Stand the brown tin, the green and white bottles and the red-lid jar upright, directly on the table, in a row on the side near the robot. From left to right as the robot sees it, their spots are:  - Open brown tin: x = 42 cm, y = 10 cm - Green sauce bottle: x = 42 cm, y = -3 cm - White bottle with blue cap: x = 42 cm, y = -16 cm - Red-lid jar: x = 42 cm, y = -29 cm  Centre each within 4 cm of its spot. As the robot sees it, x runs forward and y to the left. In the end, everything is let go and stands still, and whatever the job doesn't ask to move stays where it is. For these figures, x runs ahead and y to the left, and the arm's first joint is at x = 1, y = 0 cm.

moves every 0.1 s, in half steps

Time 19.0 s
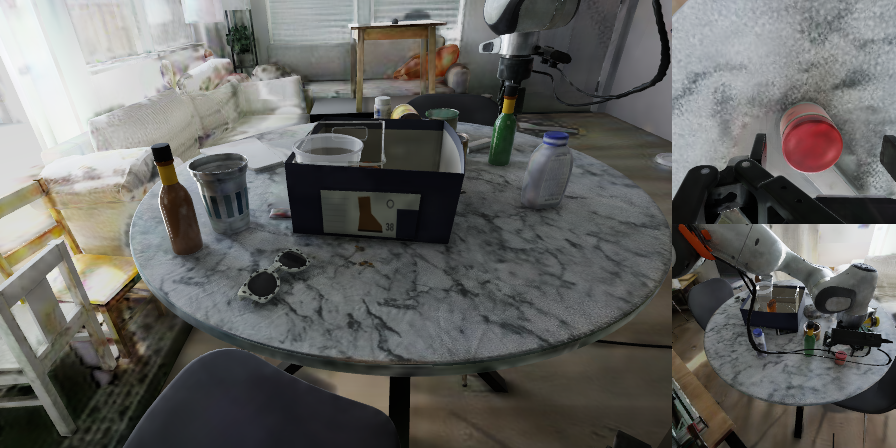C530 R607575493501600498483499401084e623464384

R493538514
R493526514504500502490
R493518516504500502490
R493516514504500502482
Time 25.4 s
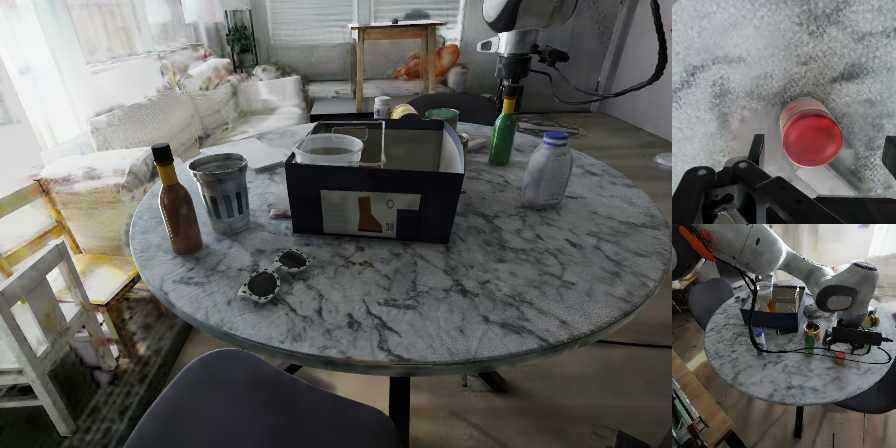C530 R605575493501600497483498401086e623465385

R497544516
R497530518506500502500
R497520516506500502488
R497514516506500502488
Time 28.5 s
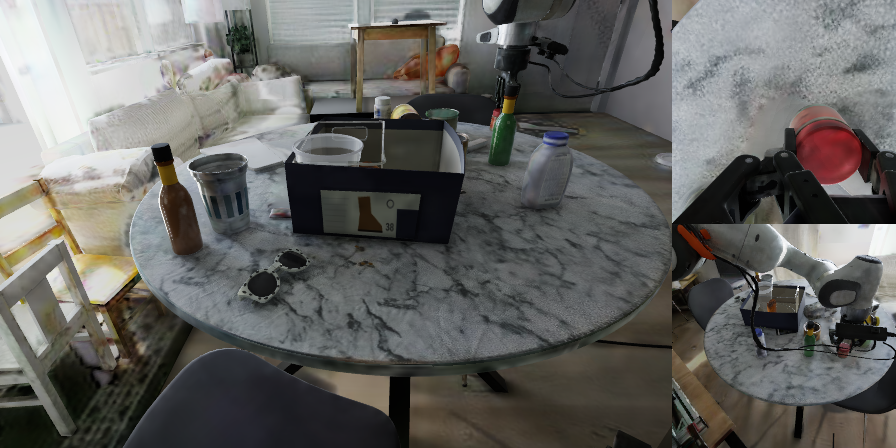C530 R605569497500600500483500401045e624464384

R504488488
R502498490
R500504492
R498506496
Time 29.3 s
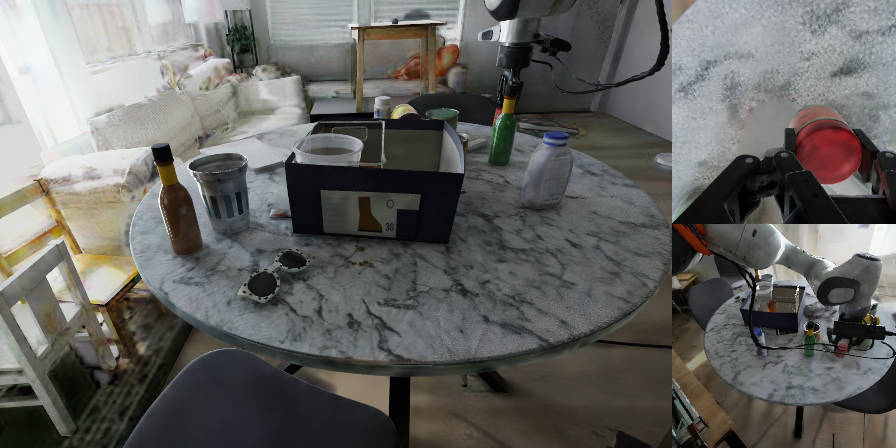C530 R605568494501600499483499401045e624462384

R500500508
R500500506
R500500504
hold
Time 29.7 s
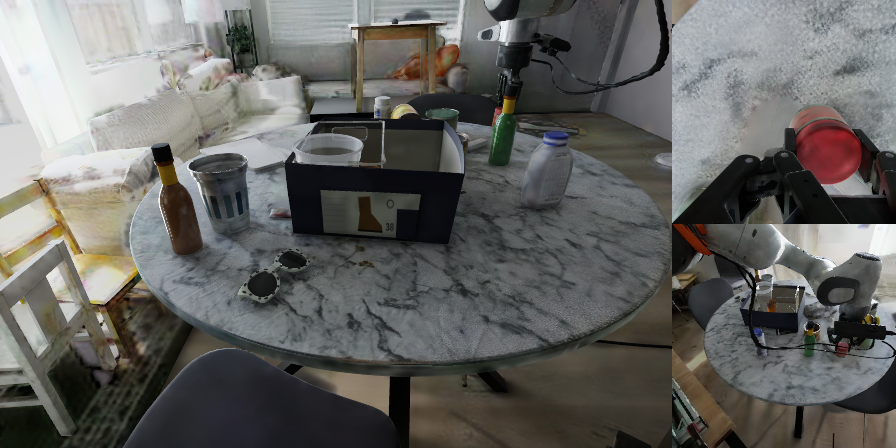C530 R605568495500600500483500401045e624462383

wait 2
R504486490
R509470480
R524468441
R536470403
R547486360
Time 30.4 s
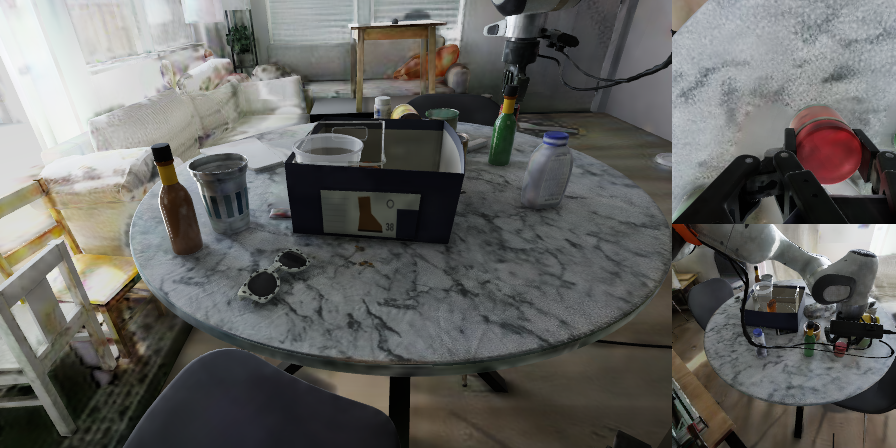C530 R608565490501600501482501402045e625455380

R553500328
R545508306
R538512295
R520510295
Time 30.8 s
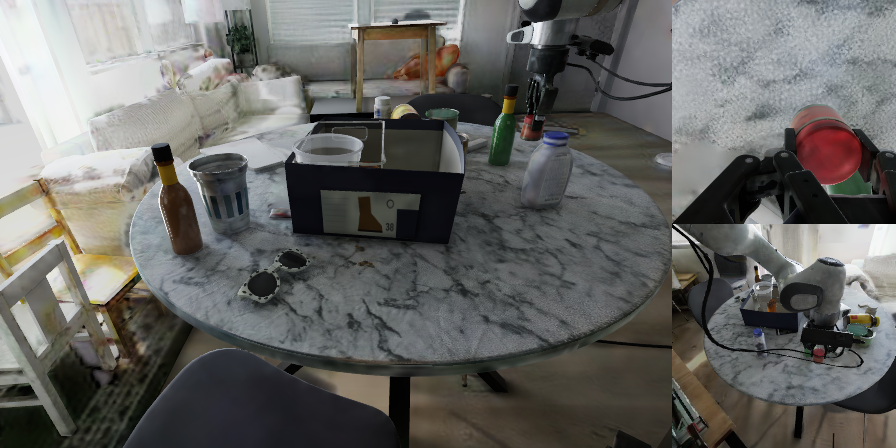C530 R613568467501600500481500402045e627440368

R508506298
R499510320
R494514340
R494524382
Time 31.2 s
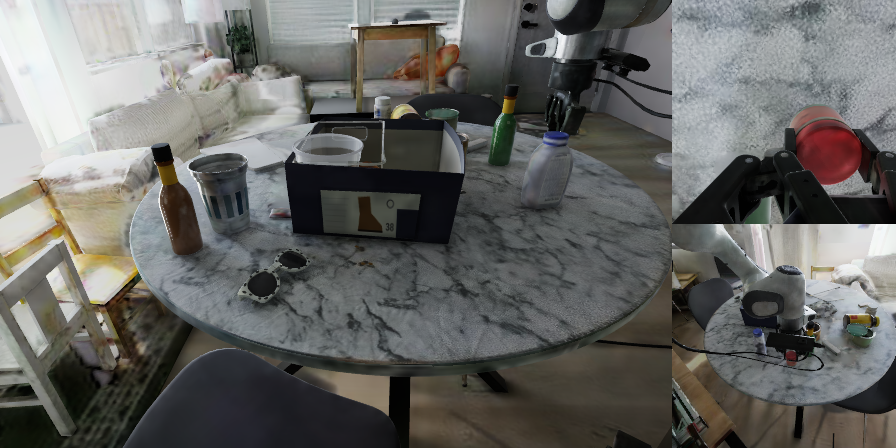C530 R613572442501600499483499401045e628430357

R497534416
R500534456
R501530484
R498522502
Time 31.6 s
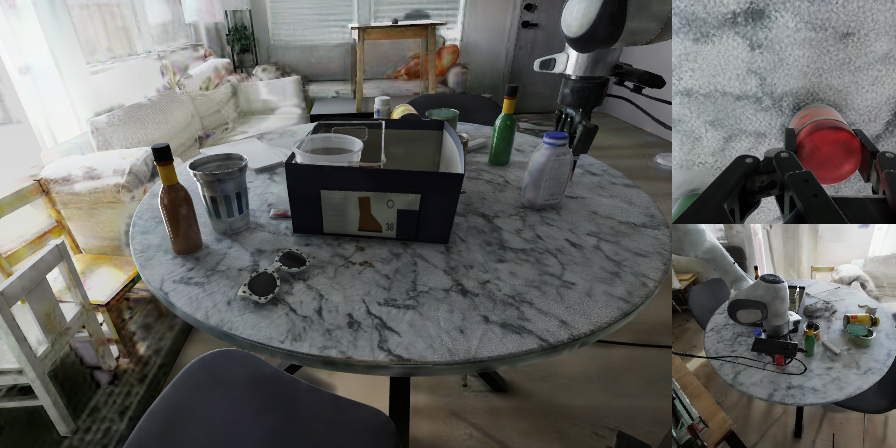C530 R613577432501600499484500401045e629428354

R496518510
R495516514
R495514514
R495512514
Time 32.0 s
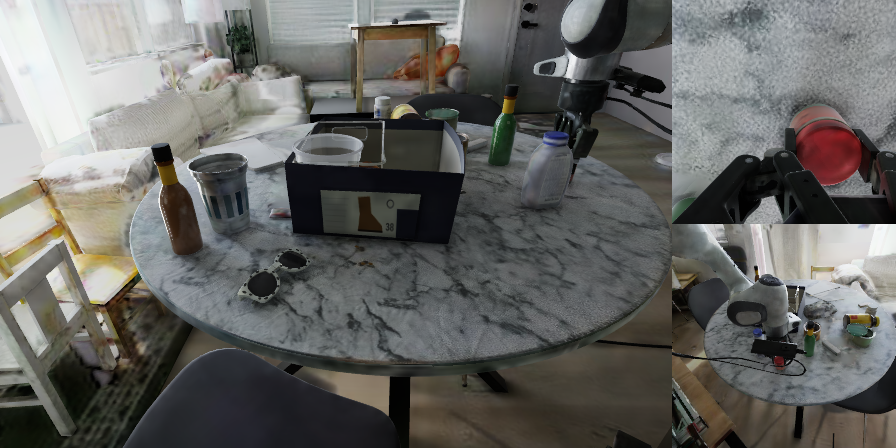C530 R613578432501600500484500401045e628429355

R495510514
R495508514
R495508514
R495508514502504504532
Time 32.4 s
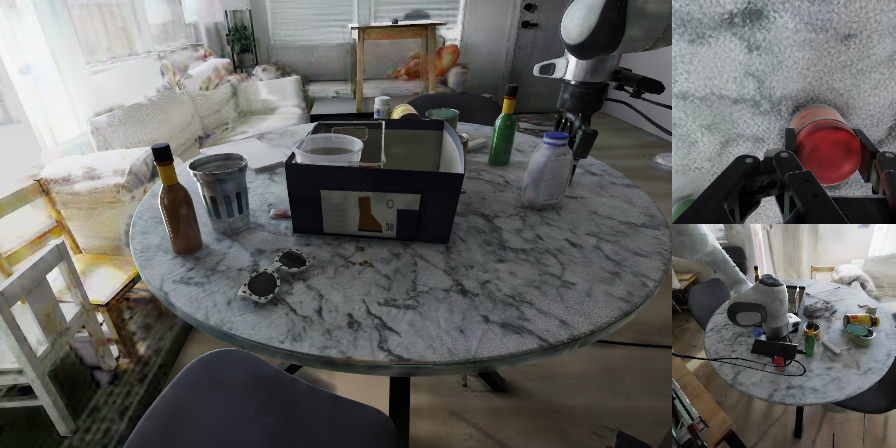C530 R613579432501600500484500401045e628429355

R495506514500504504532
R496506512500502502532
R498504510500500502523
R498504508500500500514
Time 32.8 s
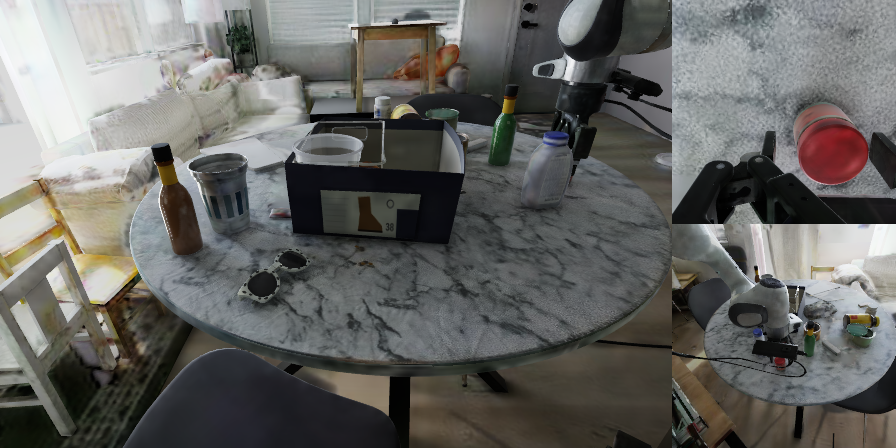C530 R613580433500600500482500402074e628430356

R500502504500498500505
hold
hold
hold
hold
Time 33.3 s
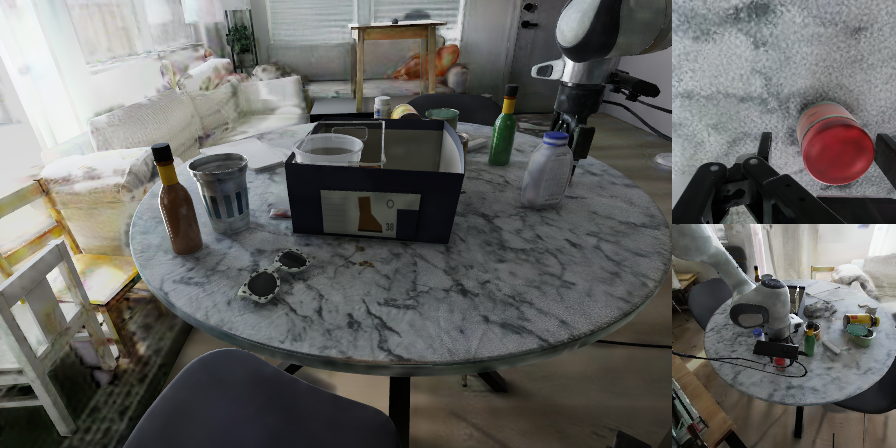C530 R613580434500600500483501402076e628430357

hold
hold
hold
hold
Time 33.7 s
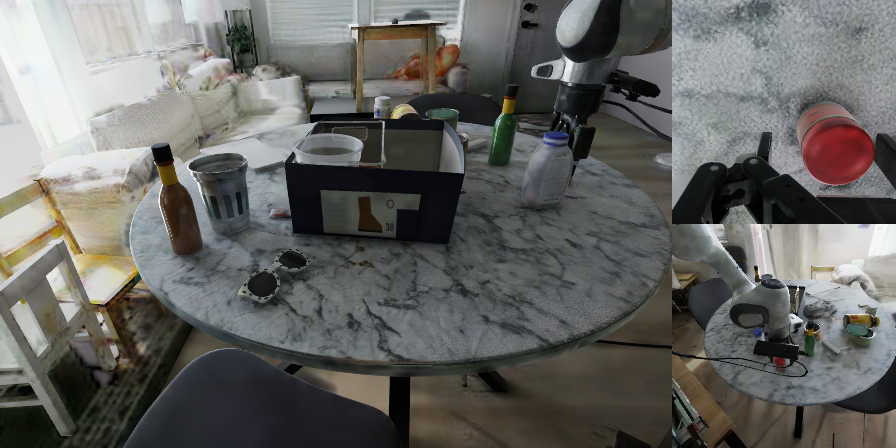C530 R613580434500600500483501401077e628430356

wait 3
R500476498
R500454498
R498410498500506500500
R498370496498512500500
R484342495498522498500
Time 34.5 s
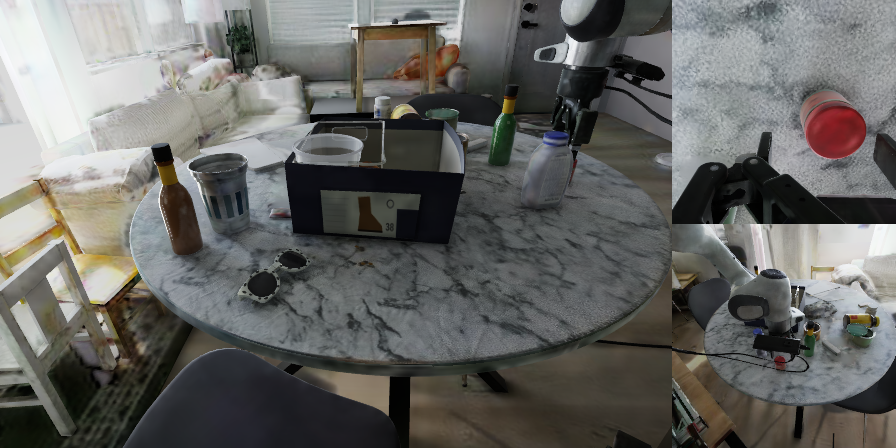C530 R612570436499600501481500402077e630426351

R470328497498532498500
R444346498498542496500
R428370501498548496500
R406410508498554494492
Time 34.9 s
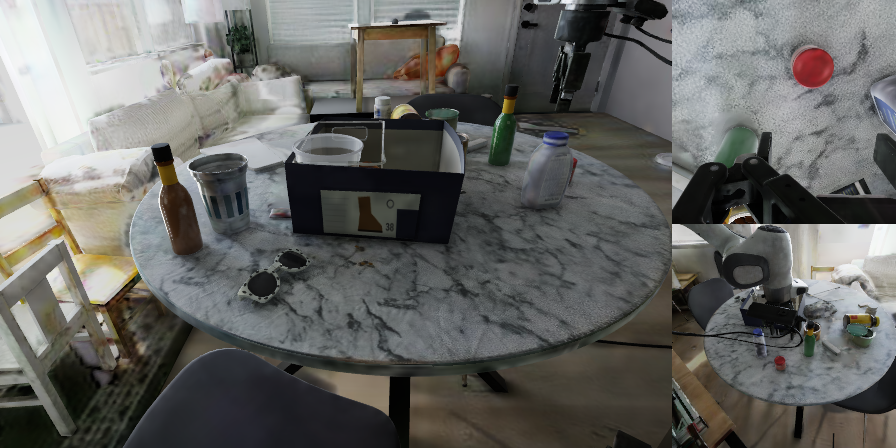C530 R603547437497600501463500407076e634420340

R391442516498558494492
R371472527496562492491
R354492539496564492500
R346506562496566490495
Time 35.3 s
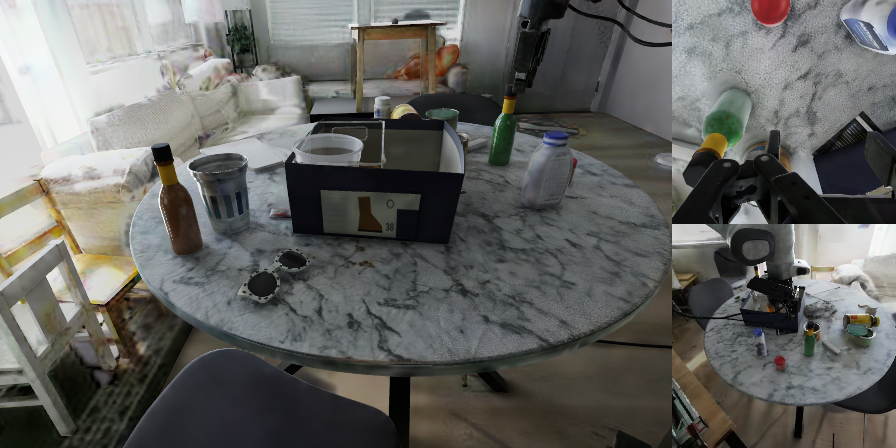C530 R584540439496600501439499421065e630422341

R345514582496568492500
R362518609494568492500
R379518628494568492500
R405536633494566494500
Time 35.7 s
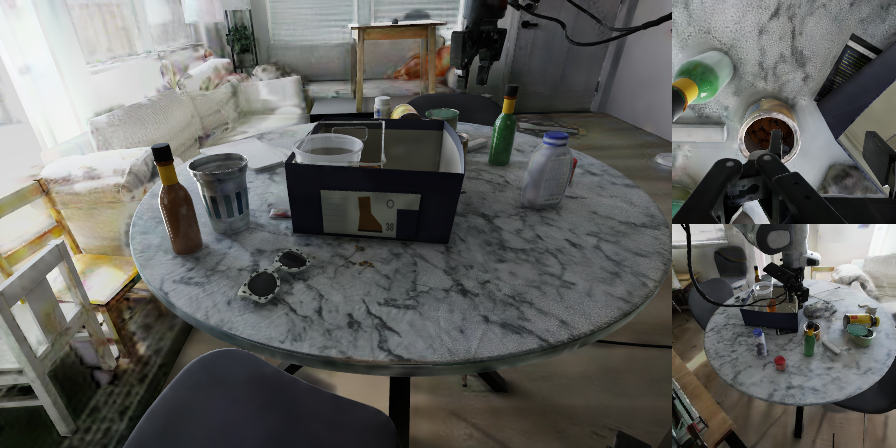C530 R564540452497600501417498444063e619431352

R423554629496564494500
R444590604496558494500
R459620583496554494500
R472620553496548494500
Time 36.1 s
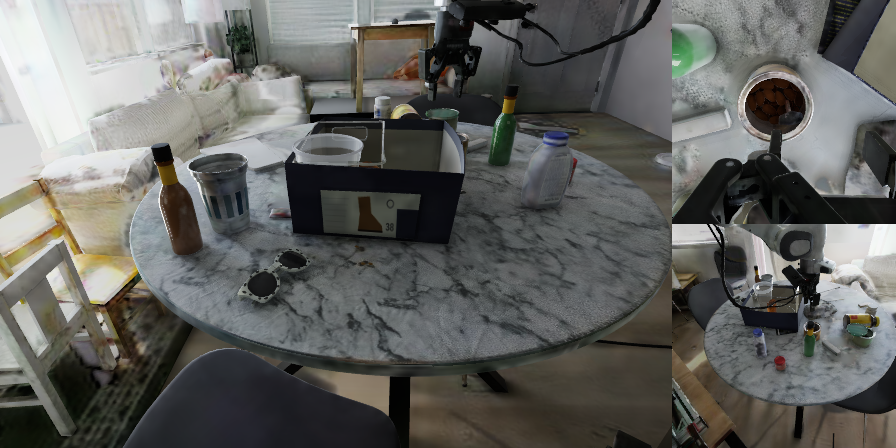C530 R557551465498600500406498467063e611444364

R481608533498542494500
R485568523500530496500
R487534516502520496500
R490508512502514496500
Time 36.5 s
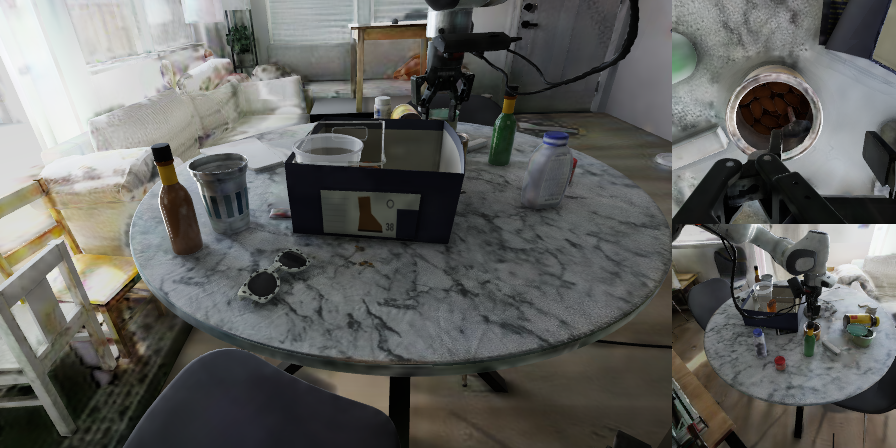C530 R556562468499600499402499478063e607452369

R492498508502510496500
R494500506502508496500
R496504502500508496500
R498508498500506496500
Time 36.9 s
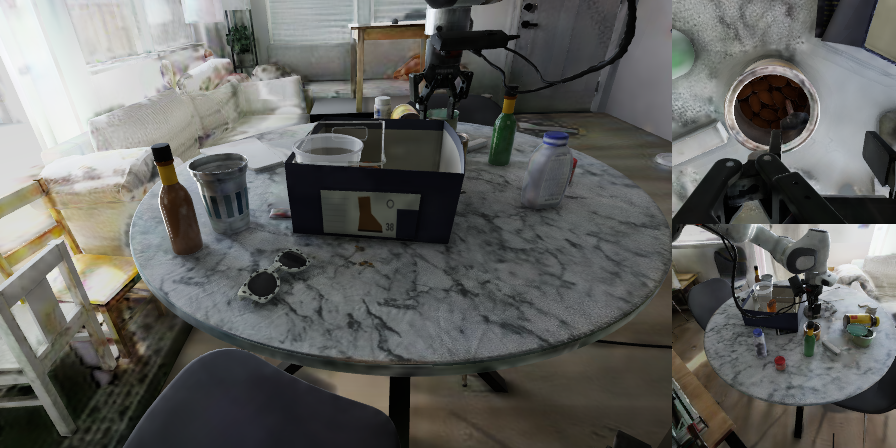C530 R555561469499600500402499481063e607452369

R498508498
R500506498
hold
hold
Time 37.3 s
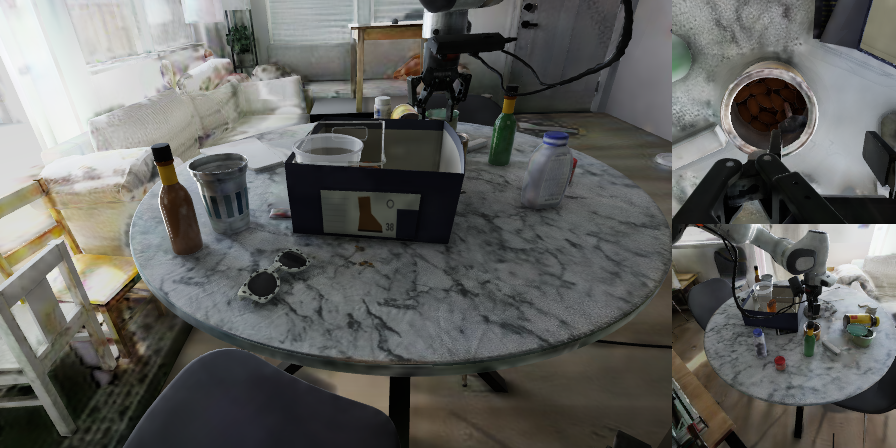C530 R555562469500600500402500482063e606453369

R502498500
hold
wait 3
R500514496
R500528494
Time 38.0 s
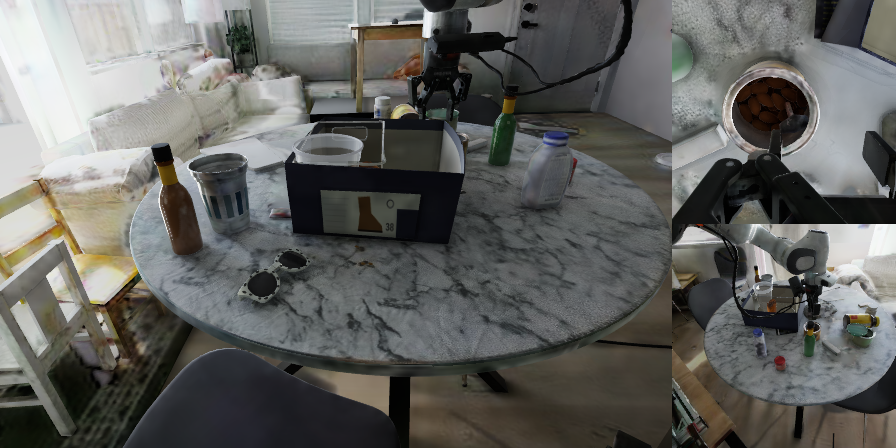C530 R555562469500600500402500482063e606454369

R500544492
R498556494
R496554496
R494548498
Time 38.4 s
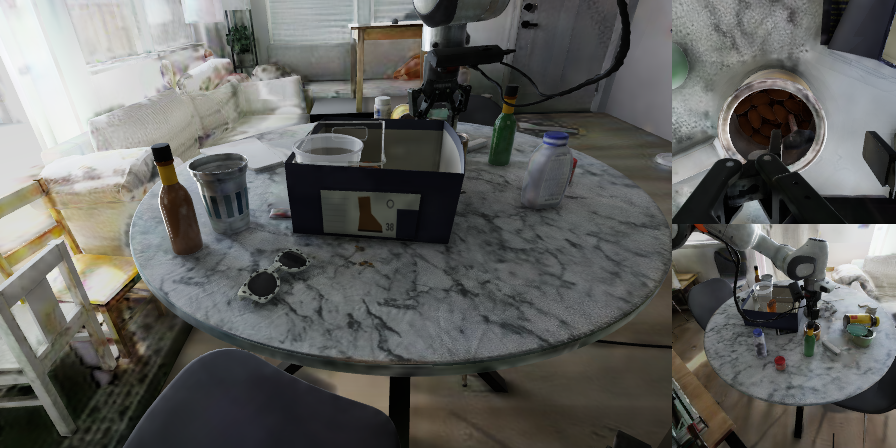C530 R556569468502600499402501482063e605456370

R494536500
R494524500
R494512502502500504482
R492506502502500504482
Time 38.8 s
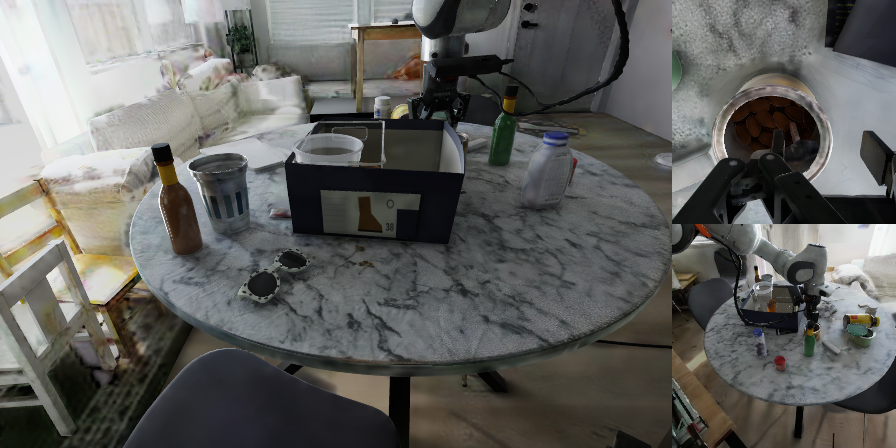C530 R556573467502600499402502482055e604458371

R492504502502500504470
R492504502502500504480
R492504502502500504460
R492504502502500504469
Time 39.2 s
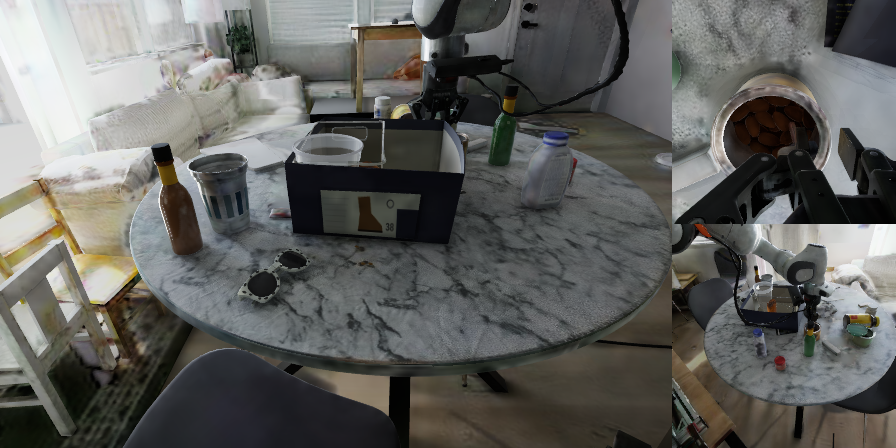C530 R555573468502600499402502482025e604458371

R494504502502500504471
R496504500502500504479
R500502500500500502489
hold
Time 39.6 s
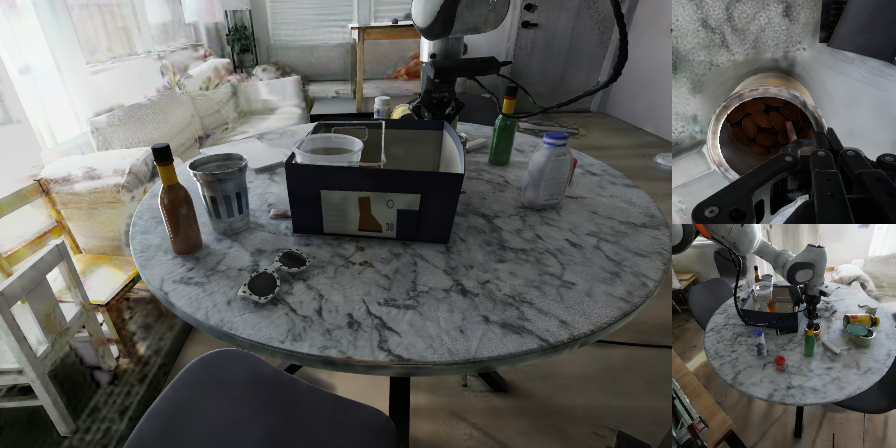C530 R554573468501600500402501482004e604458371

R502502496
R502502496
R502502496
R504502496
R504502496
R504502496
R504488496
R502474496
R504452496
R504430496
R504422494
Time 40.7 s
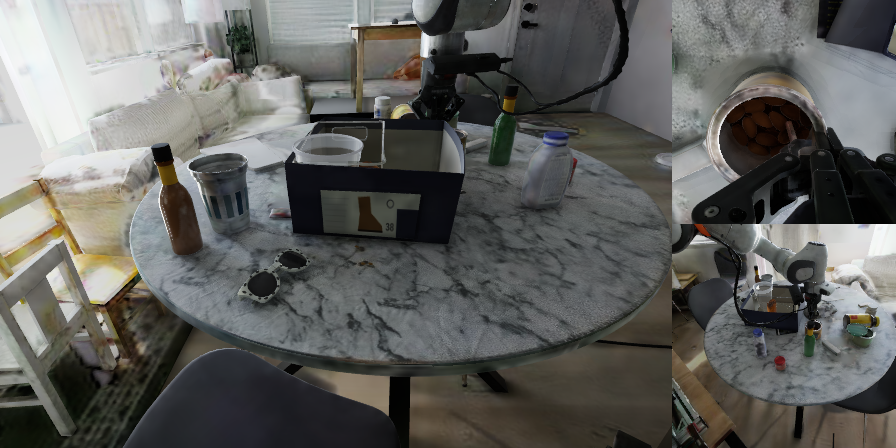C530 R554570469500600500402500482004e605457371

R506420490
R508440488
R508460488
R510476488
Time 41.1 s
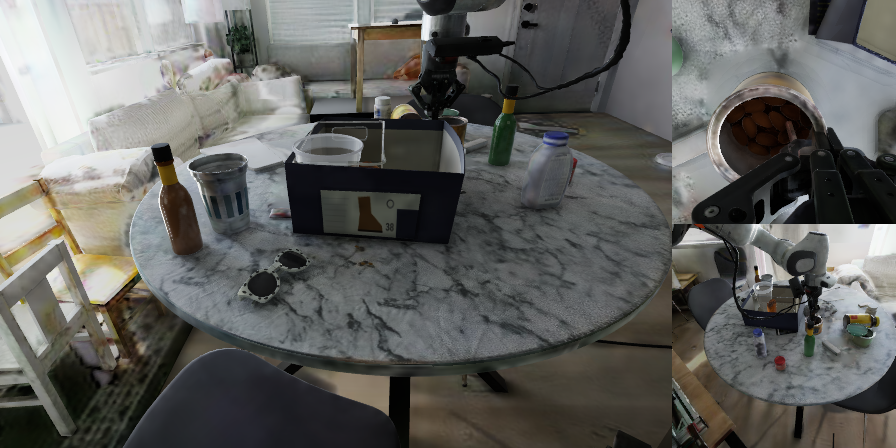C530 R553563469499600501402499483004e606454369

R512484488
R512484488
R512484490
R510484492
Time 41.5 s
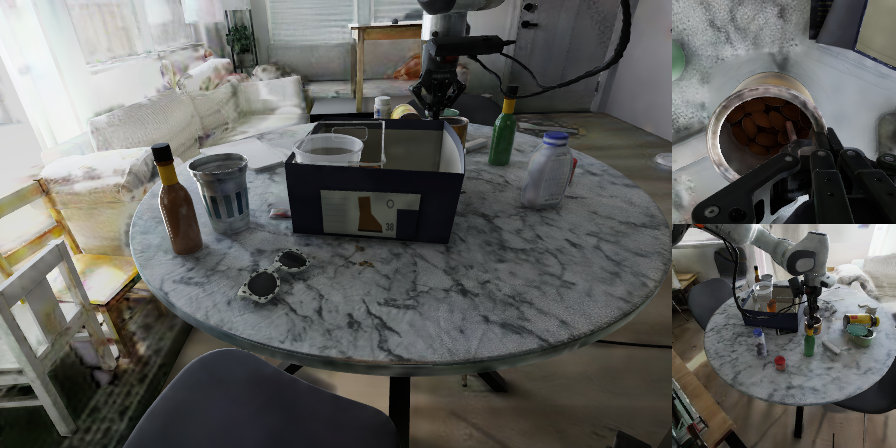C530 R554563468499600499402499483004e606454369

R508484494
R508488498
R508494500
R506500500
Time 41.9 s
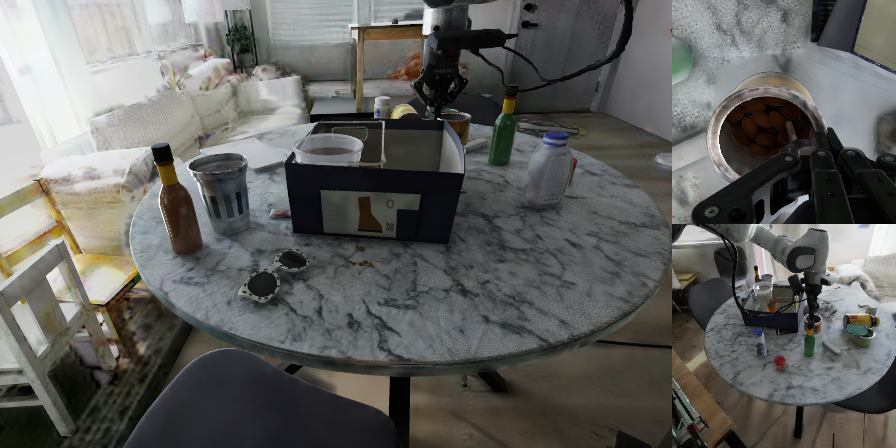C530 R555560468500600499402500482004e606452369

R502504498
R500504498
hold
hold
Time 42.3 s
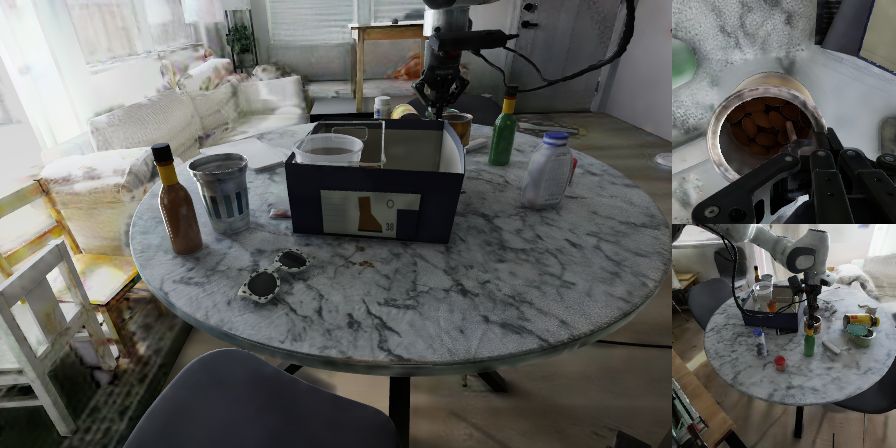C530 R555561467501600499402500482004e606452369

R496500502
hold
hold
hold
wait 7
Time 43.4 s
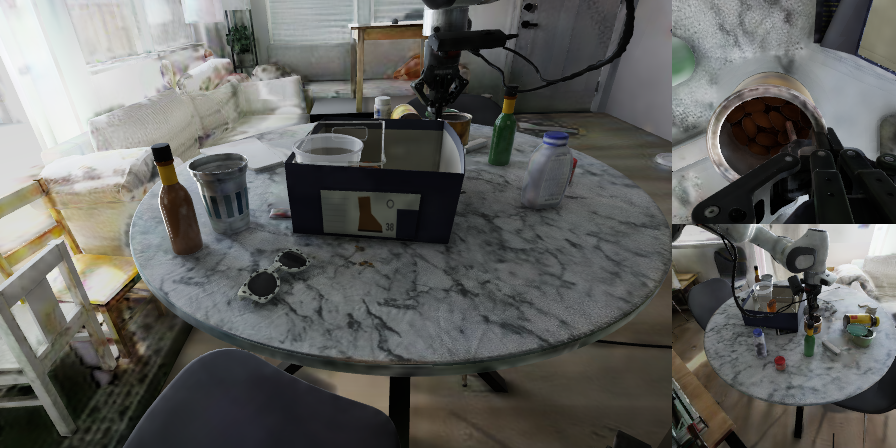C530 R555561468501600499402501482004e606452368

hold
R500478500
R500454500
R502410490
R505372480
R510356456
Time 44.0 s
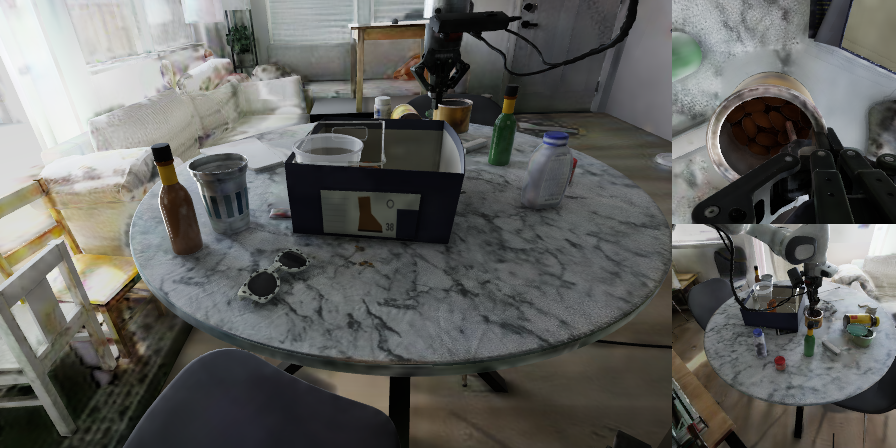C530 R554550468500600501402500482004e608448366

R514356438
R523380409
R530408387
R537440355
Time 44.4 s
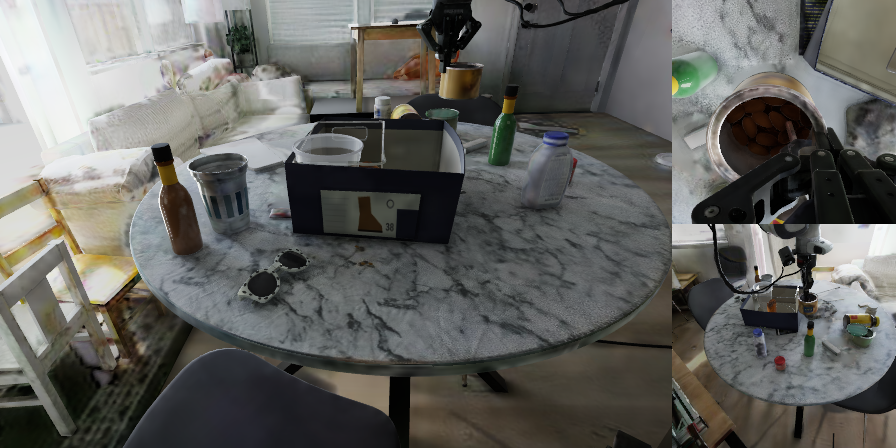C530 R555531459500600501402500482004e613436356

R542464333
R547488314
R549504304
R548516296
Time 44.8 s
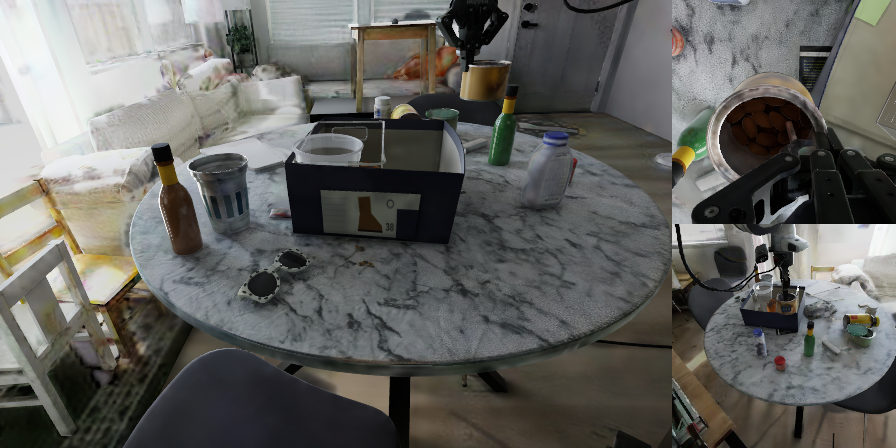C530 R560529435502600499402501482004e622424342

R544520294
R532522293
R522520297
R501518302504500504497
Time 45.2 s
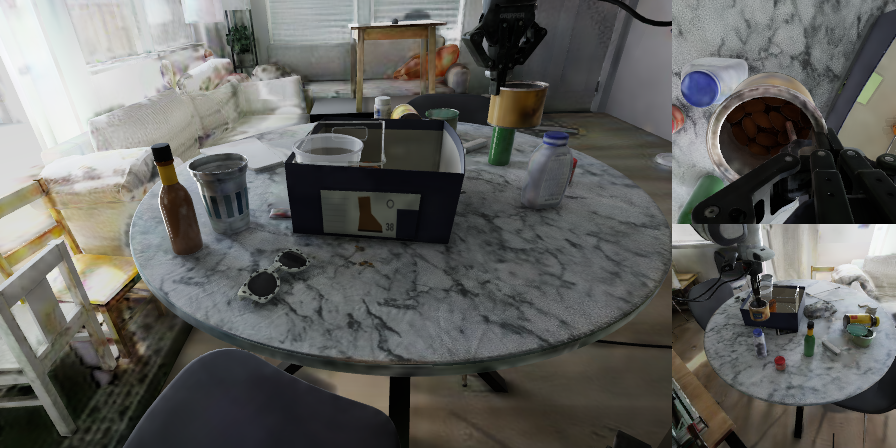C530 R563534405502600498402501482004e634417327

R485516309506500504497
R461512324506500504497
R440512340
R425522361
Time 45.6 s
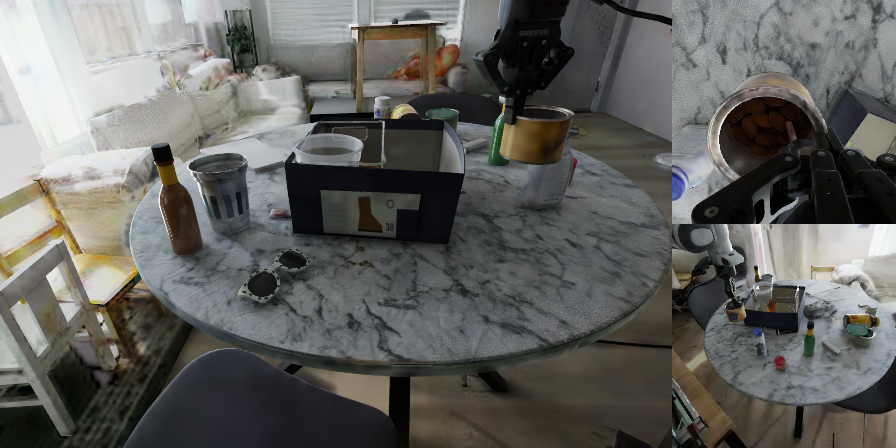C530 R557538378501600499402501481004e641415317

R415534379
R418560403
R423584419
R436614444
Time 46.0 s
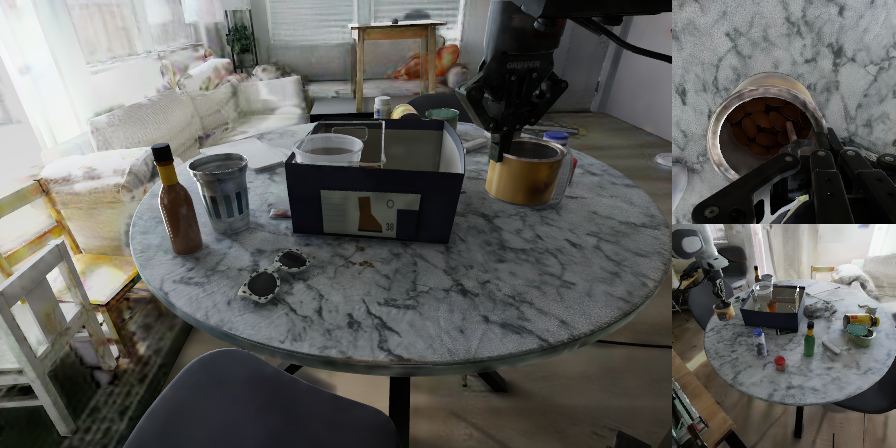C530 R547546361500600502402500481004e636416317

R447636460
R461634479
R468624491
R474596501
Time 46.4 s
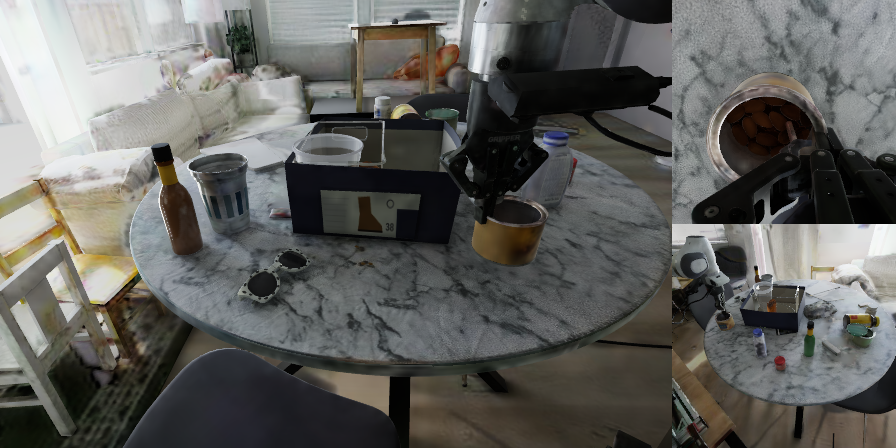C530 R544564356500600500402500482004e623419323

R476570505
R476544507
R476526509
R476514511
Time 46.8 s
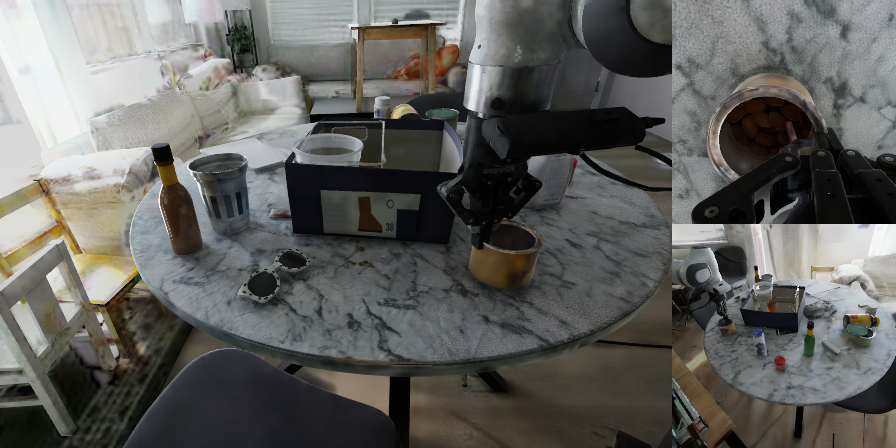C530 R544572355500600500402500482004e617421327

R476508511
R478506511
R478506511
R478506511
R478506511
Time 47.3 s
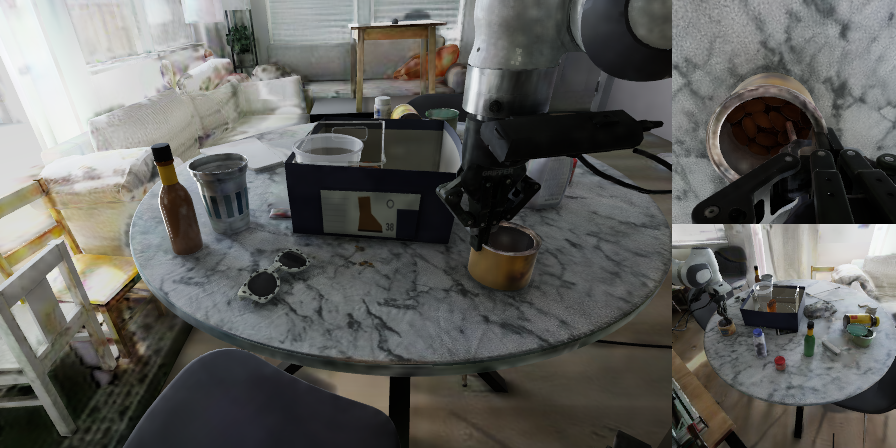C530 R543572356500600500402500482004e616422327

R480506511500502500539
R482506509500502500539
R488506508498502498537
R496504504498500498527
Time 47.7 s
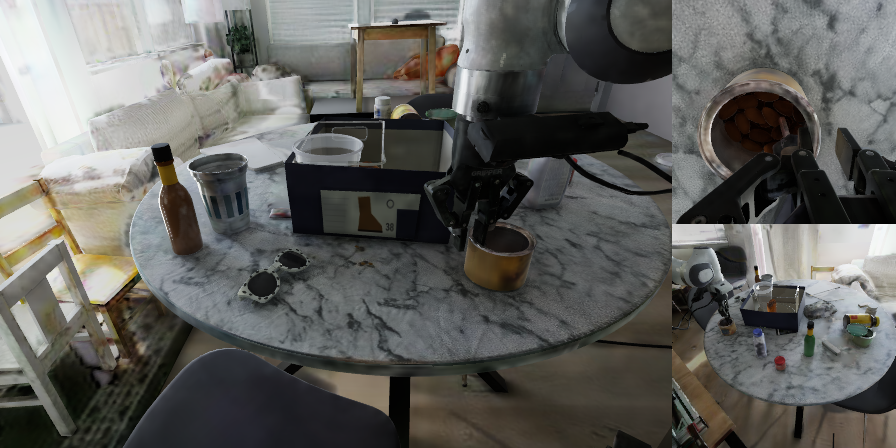C530 R540573357499600500402499482030e615423328

R502502502498500498517
R506500500498500498508
R508498498
R506496498
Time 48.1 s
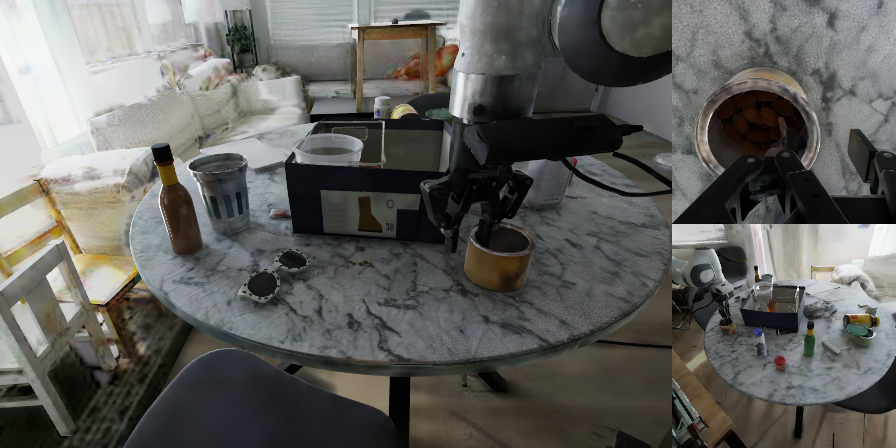C530 R540573357500600500402500483043e614423329

R504496498
R502496498
R502496498
R502496498
R500496498
R500496498
R500496496
R502496498
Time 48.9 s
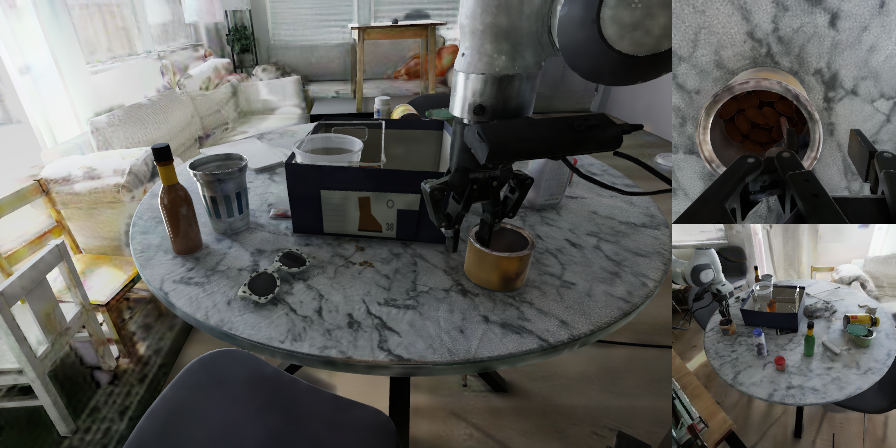C530 R540573357500600500401500483043e614423329

R502496498
hold
hold
hold
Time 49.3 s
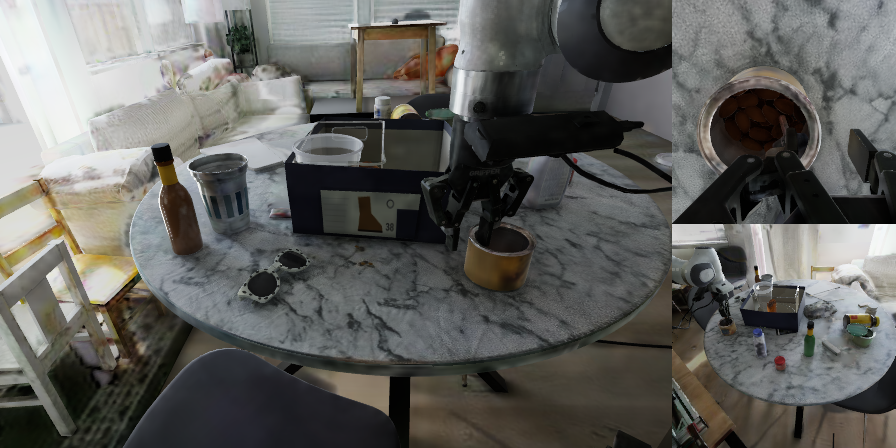C530 R540573357500600499402500482043e614423329

hold
hold
hold
hold
hold
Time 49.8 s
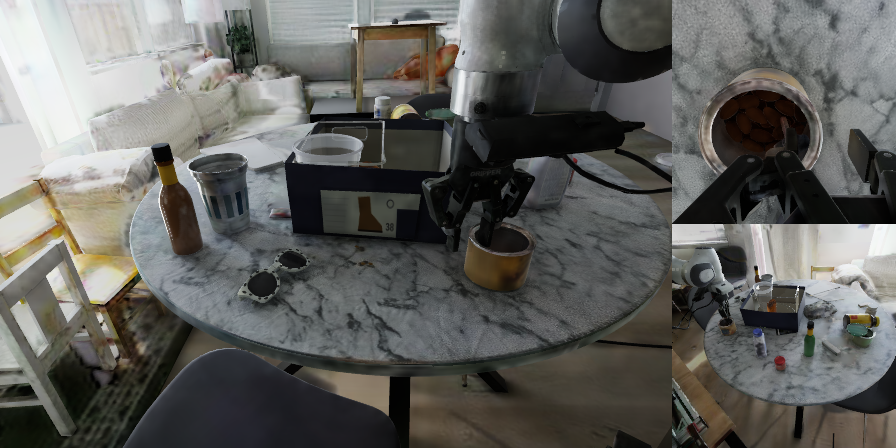C530 R541573357500600499402500482043e615423329

hold
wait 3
R498478500
R500458500
R504426508502494500500
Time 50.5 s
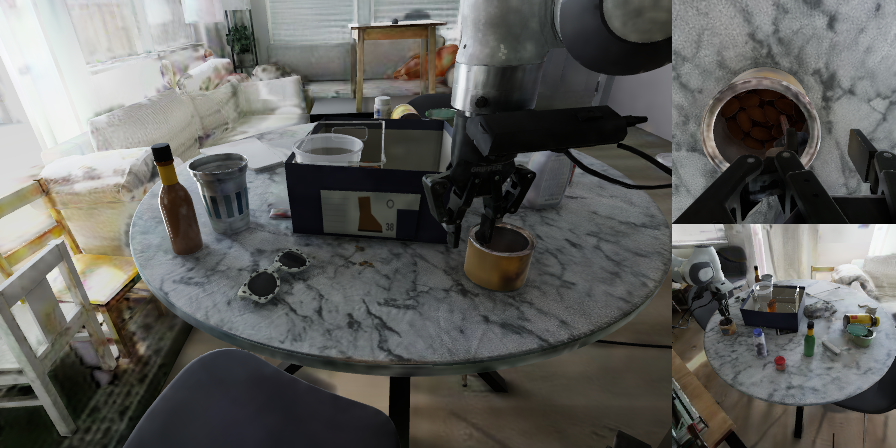C530 R541570357500600499402500482043e617422327

R511400518502490500500
R526386547502484500500
R539380574500482500500
R554396602500480500509
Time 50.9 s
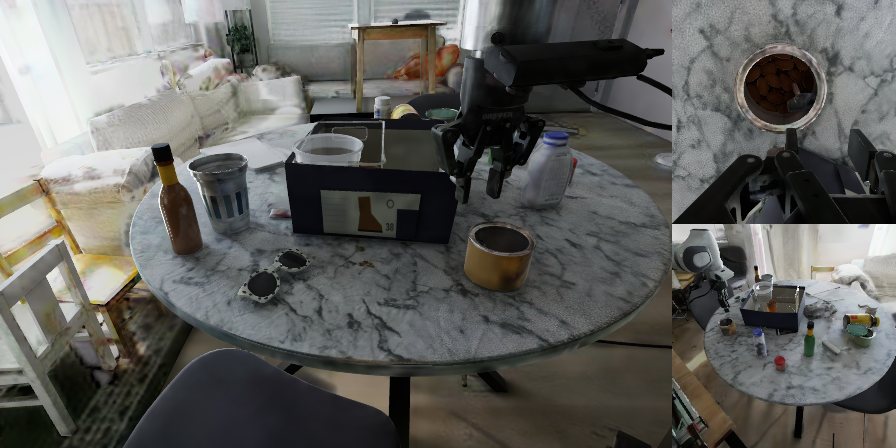C530 R544555363500600500403500475044e627418323

R561414624500478500509
R567438641500476500513
R568454651500472498506
R568468657498470498511
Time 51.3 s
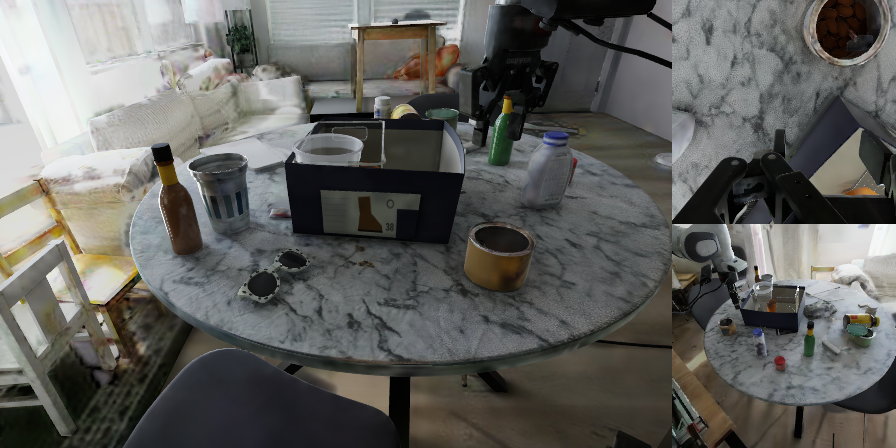C530 R555545383499600500407499463059e635416321

R566474663500470498506
R566478667500470498510
R564484671500468496505
R564488673498468496511
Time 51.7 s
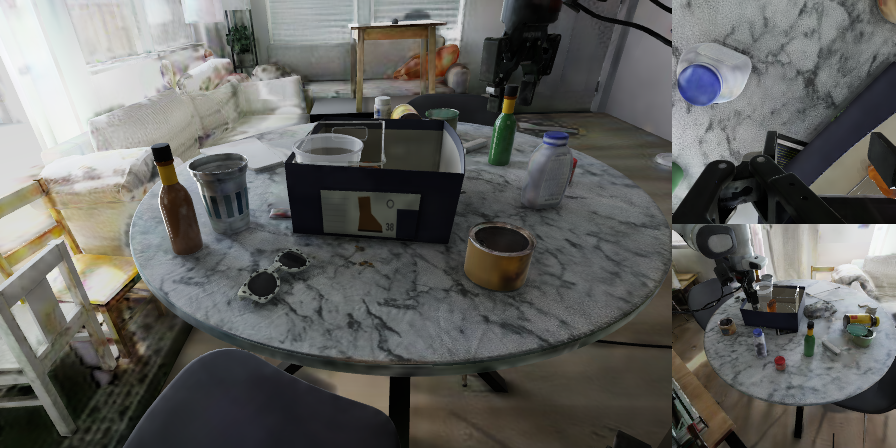C530 R568539405498600501414499449070e636416325

R561490676498468494507
R561492680498470494505
R561492682498470494500
R561494684498472496500
